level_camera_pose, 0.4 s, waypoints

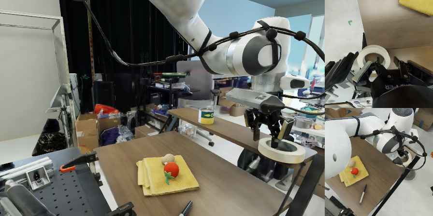R 316 242 519, 13 99 7, -44 -1 90, 55. Camera 391, 0 25 97, 100 0 0
R579561380513599507456499590055

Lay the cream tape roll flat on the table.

R580561380515599508457500590055
